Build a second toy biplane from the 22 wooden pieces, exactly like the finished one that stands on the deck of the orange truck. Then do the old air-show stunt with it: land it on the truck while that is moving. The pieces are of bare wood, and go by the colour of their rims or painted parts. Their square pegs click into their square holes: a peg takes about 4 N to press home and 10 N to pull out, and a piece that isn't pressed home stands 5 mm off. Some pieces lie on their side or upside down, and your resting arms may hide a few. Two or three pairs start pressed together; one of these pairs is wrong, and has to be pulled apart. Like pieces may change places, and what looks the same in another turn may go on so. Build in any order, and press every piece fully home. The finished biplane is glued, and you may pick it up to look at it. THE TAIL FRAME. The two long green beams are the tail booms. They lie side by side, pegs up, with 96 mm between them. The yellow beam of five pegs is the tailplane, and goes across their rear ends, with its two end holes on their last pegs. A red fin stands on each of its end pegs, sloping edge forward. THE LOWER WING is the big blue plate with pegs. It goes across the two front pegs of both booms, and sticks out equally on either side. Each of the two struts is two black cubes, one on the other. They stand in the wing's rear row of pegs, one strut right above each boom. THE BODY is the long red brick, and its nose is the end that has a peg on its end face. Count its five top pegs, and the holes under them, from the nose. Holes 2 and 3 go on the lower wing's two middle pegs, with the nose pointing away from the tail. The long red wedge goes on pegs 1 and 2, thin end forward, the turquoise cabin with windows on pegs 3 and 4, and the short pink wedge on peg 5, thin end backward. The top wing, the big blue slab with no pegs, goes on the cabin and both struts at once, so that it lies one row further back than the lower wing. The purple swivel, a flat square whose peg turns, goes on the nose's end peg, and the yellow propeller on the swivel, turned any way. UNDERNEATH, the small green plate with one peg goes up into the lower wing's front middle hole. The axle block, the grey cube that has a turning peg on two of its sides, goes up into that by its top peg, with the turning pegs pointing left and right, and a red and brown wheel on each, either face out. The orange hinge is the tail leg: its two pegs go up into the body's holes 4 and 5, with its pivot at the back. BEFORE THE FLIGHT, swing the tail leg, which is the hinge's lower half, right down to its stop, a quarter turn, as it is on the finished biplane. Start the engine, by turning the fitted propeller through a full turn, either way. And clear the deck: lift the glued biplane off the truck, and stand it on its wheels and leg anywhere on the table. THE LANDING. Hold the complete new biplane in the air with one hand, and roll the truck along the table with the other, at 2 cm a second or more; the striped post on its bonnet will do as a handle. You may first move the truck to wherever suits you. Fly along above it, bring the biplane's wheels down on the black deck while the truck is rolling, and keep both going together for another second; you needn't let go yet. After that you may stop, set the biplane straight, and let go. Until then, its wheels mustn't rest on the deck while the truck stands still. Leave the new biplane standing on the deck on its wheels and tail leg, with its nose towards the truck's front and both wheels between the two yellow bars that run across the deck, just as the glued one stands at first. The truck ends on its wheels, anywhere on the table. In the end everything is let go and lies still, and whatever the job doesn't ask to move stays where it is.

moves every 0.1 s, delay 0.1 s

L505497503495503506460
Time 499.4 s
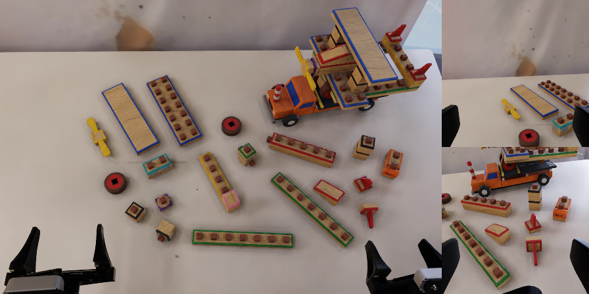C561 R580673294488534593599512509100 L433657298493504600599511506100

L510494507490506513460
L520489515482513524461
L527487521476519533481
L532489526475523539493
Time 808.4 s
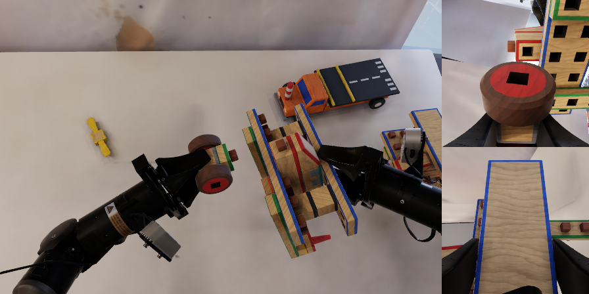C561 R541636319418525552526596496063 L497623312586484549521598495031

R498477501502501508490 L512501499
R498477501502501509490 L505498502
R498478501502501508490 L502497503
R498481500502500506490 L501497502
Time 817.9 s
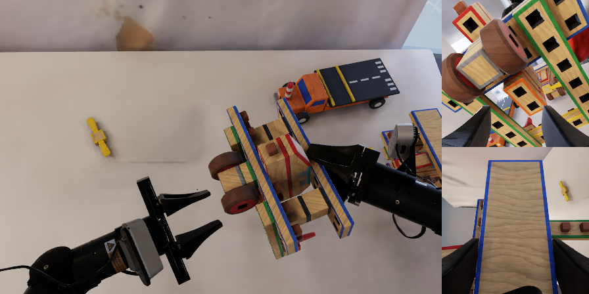C561 R534627315412514545518598504063 L497635299591503542534552422045

R499496498 L508497506456505492500
R498497498 L512498509460504494500
R499499498 L514500511474502497500
L516501509486501499500
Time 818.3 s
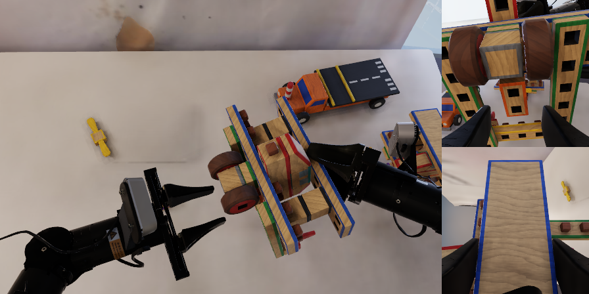C561 R533626315411514544518598505063 L499634300593512534533507406045

L511502508495499500500
L505501508
L502498507
L501498506
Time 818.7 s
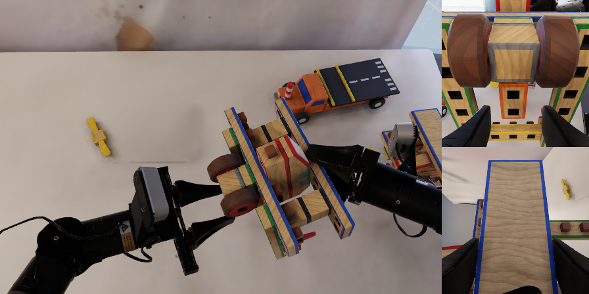C561 R533626314411514543518598506063 L502636301594515531532499405045

L501497506
L501497506
L501498505
L501498503
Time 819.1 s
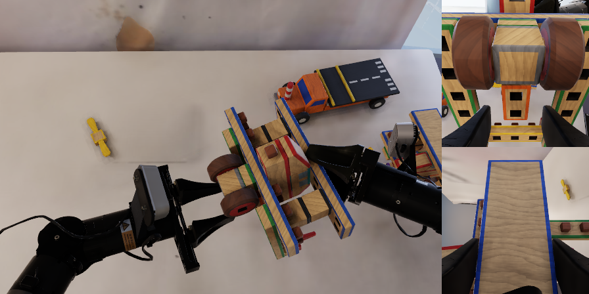C561 R533626314411514543518598506063 L502635302594515532533499406045

hold
hold
hold
hold
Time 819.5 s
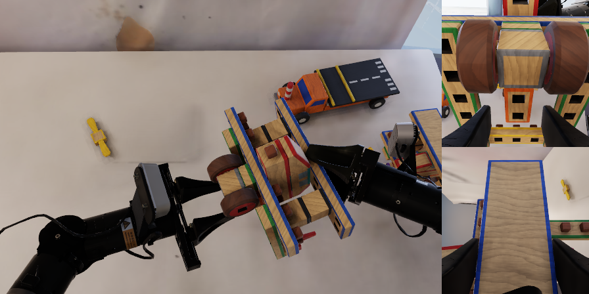C561 R533626314411514543518598506063 L502635303593515533533499406045

L509502502
L517503505
L521504507
L521503507
L517502506
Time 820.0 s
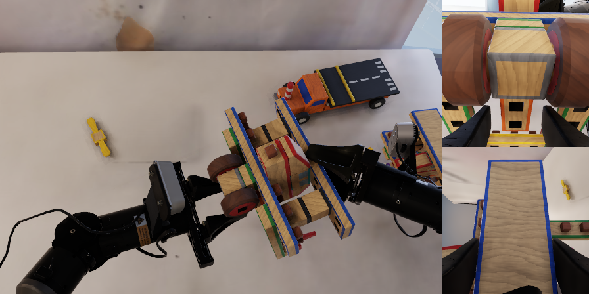C561 R533626314411514543518598506063 L508636304594515532533498406045

L513502504
L508501503
L505501502
L503500501
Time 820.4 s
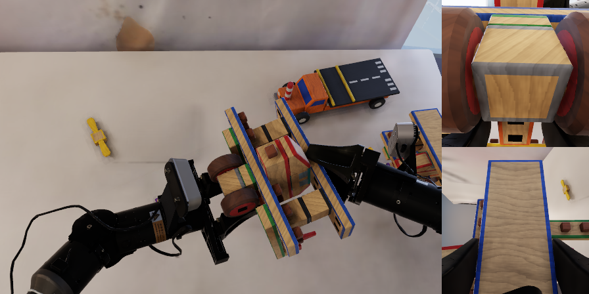C561 R533626314411514543518598506063 L512637306593515533534498406045

hold
hold
hold
hold
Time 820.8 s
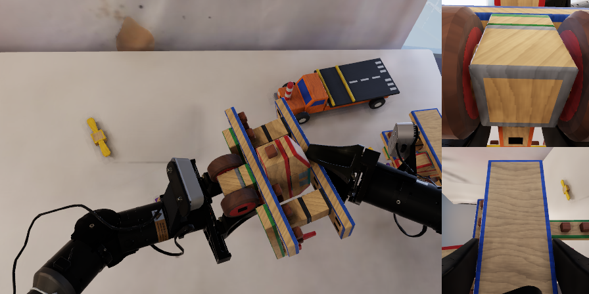C561 R533626314411514543518598506063 L513637306593515533534498406045

L500499499501500499495
L500499499500500499495
L500500499500500500495
L500501499500500500495
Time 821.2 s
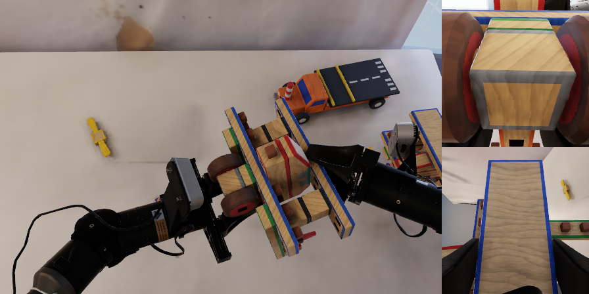C561 R533626314411514543518598506063 L513637306593514533534499406040

L500501499500500500495
L499501499500500500495
L499501500499500500495
L499501500500500500495
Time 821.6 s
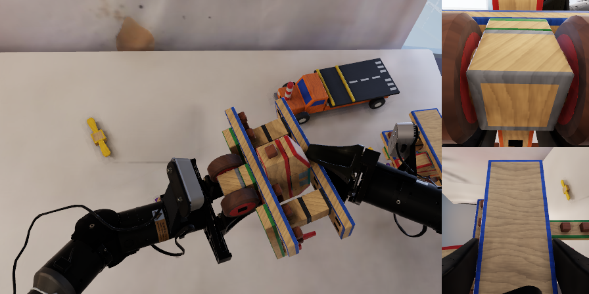C561 R533626314411514543518598506063 L513637306593514533534499406033

L499501499500500500495
L499501499500500500495
L500501499500500500495
L500501500500500500508
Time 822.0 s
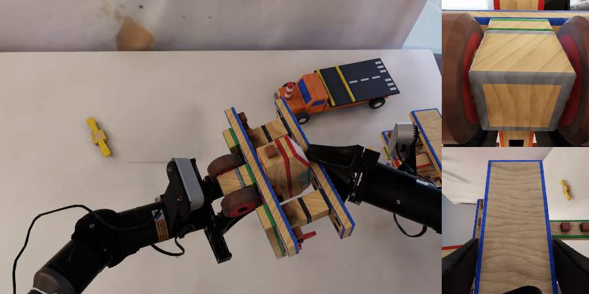C561 R533626314411514543518598506063 L513637306593514533534499406031

hold
L495504498
L491508497500501500500
L489512495
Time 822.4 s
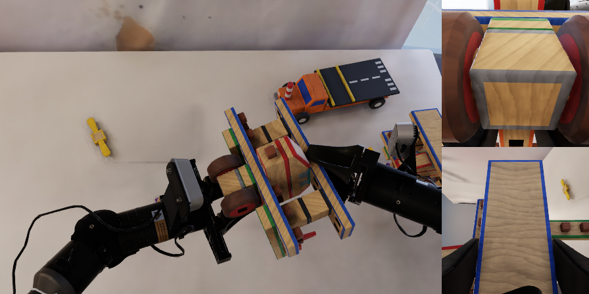C561 R533626314411514543518598506063 L513637305593513533533498406031

R501500502 L488515496
R502500503 L489519497
R502499503 L490521498
R502499502 L492522499
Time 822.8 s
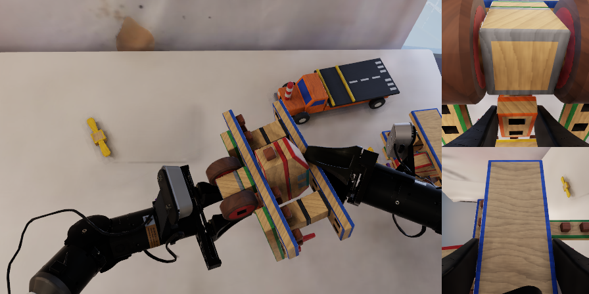C561 R533627314410514542518598506063 L510639304594512532532498405032

R502498502 L494524499
R502498502 L497526501
R501498502 L500528501499500503500
R501498502 L502530502498500504500
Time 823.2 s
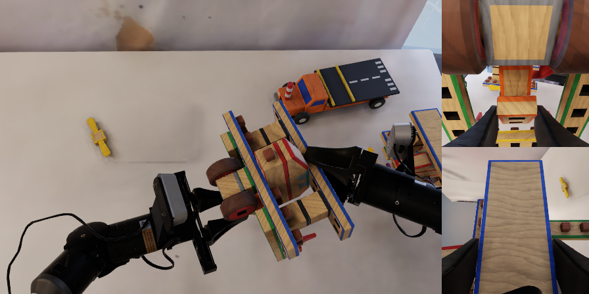C561 R533627314411515542520598506063 L508643303594510532532499405032

R500497501 L504531502498500504500
R499497499 L506531502498500505500
R498497498 L509531501499501505500
R497496497498499503490 L510531500499501505500
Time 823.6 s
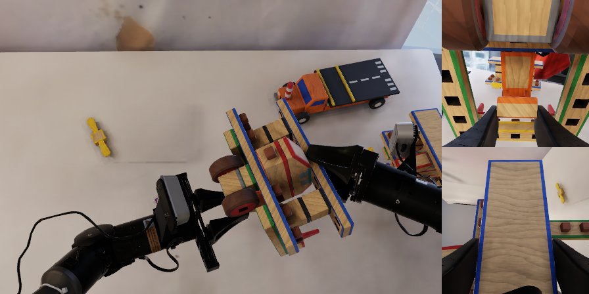C561 R534628315412517545522597508063 L509647305594508534534499406032

R496495496498498504490 L509531498499501505500
R495495495498498505490 L507527496499502506500
R494495494498497505490 L506524494499503507500
R493494493497497505490 L505523494498503507500
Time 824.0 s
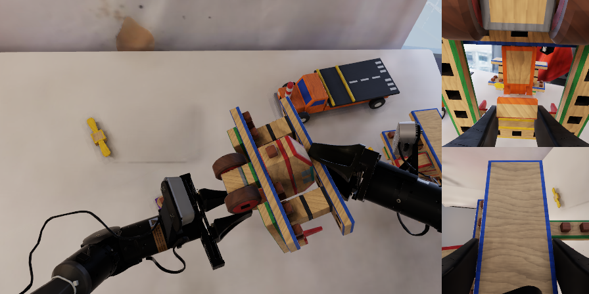C561 R535629317413518547524597508063 L510650307593507536536499407032

R493492493497497505490 L504521493498503507500
R493492493497497505490 L504521493498503507500
R493492493497496506490 L504520493498503507500
R493492493497496505490 L504520493498503507500
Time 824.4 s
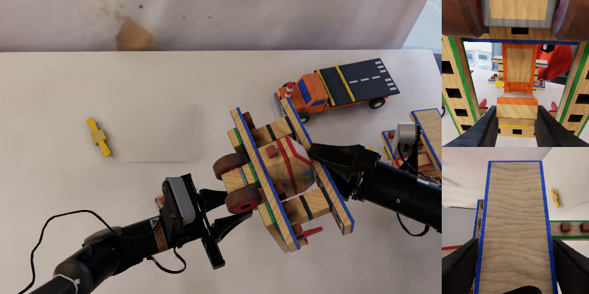C561 R536629317413518547524597508063 L510651307593507536536498407032

R493492492498496505490 L504520493498503507500
R492492492498496505490 L504520493498503507515
R493492492498496505490 L504520493498503507515
R494495493499497503490 L504516494499503505508
R497505495501498497490 L502503499
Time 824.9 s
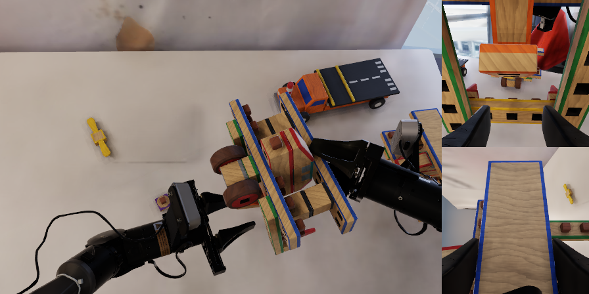C561 R534625316412511545515599505063 L511656305593514533533499406046

R500510498502499495490 L501497501
R501510500502500495490 L500496501
R501509500501500496490 L500496502
R501506500 L500496501
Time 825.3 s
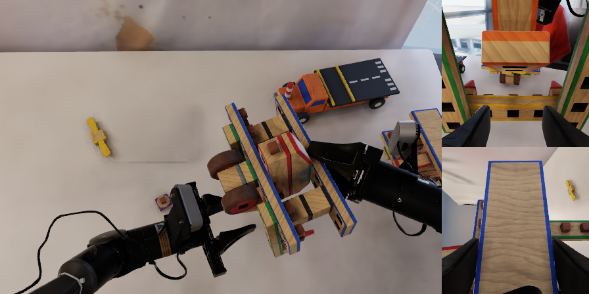C561 R533625315411512544516599506063 L512657304594515532533499405046

R501504501 L495496500
L489496498
L481495494
L475495490
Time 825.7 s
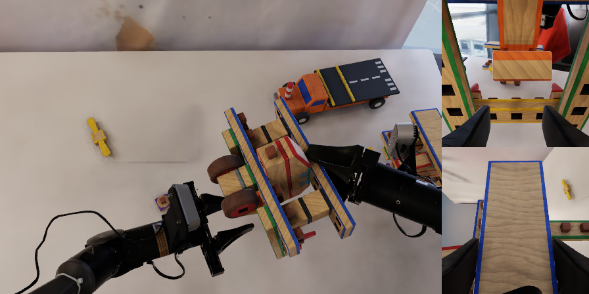C561 R533626314411513543518598506063 L510657304594514532533499406046

L476496489
L479497489
L487498492
L493498494
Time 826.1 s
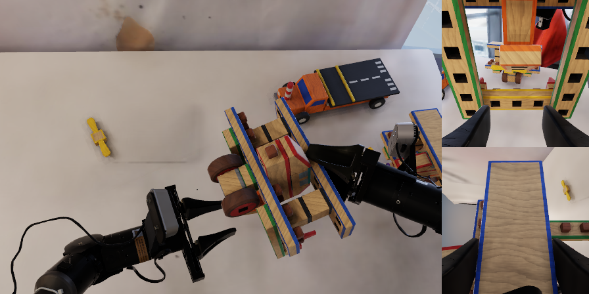C561 R533626315411514544518598506063 L503656302594514532533500406046

L497499497
L498499498
L499499498
L499499498
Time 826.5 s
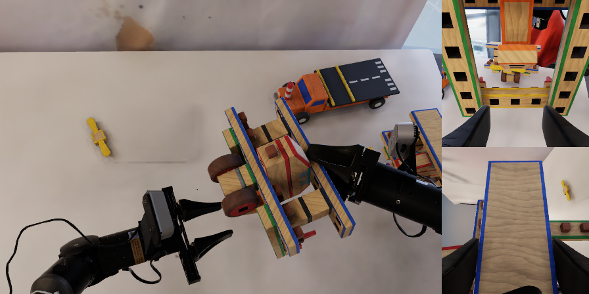C561 R533626315411514544518598506063 L502655301594514532532499405046

L499499498
hold
hold
hold
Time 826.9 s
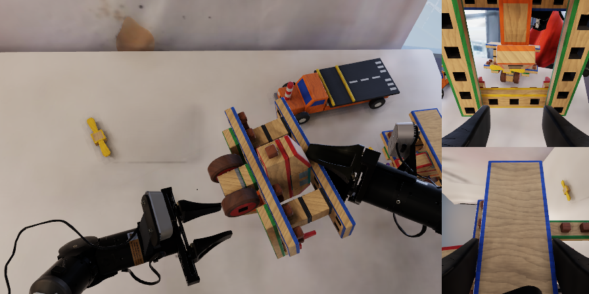C561 R533626315411514544518598506063 L502655301594513532532499405046

hold
L498491500500500500460
L496482500500500500460
L496474500500500500469
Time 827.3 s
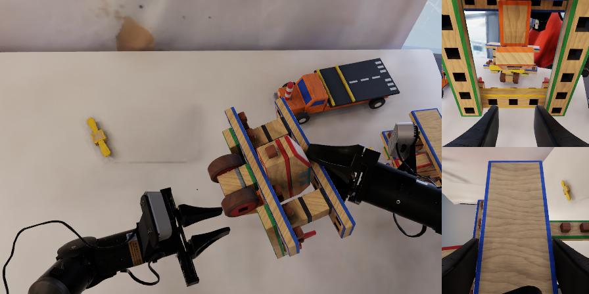C561 R533626315411514544518598506063 L501654300594513532532498405021

L497470502501500500489
L499469504
L500469505
L505471507
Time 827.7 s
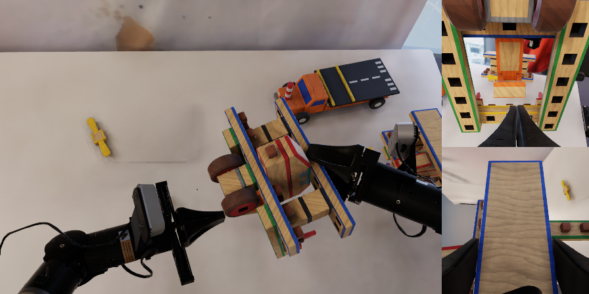C561 R533626315411514544518598506063 L501644299595512530531498405000

L509474509
L513481511
L516487510
L514498509
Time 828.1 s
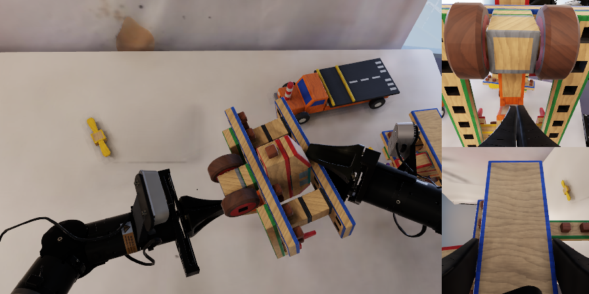C561 R533626315411514544518598506063 L503637301594513531531499405000

L511507510
R500498500 L507514510
R500497500 L505520508500498501500
R499496500500500501490 L504524506
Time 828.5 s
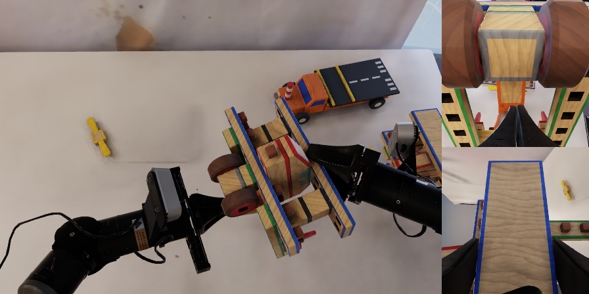C561 R533626315411514544518598506063 L507639302594513531531499405000

R499495499 L504524506
R499493499500499503490 L504525505499498502500
R498491498500499504490 L505524504499499503500
R497489497500498504490 L503518503499499503500
